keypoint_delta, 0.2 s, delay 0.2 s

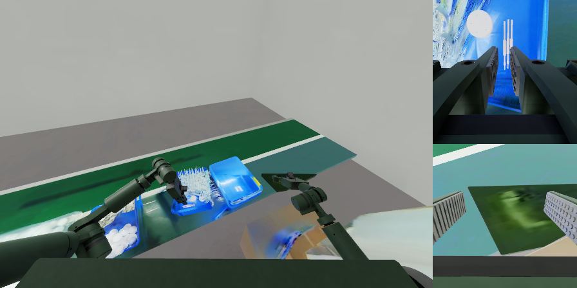R 412 735 564, -1 66 76, 100 4 -2, 85. L -187 777 424, 17 98 4, 17 1 -98, 14. Base. Camera 835, 0 63 78, 100 0 0

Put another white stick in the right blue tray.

R500500500 L492479498500500496498500505
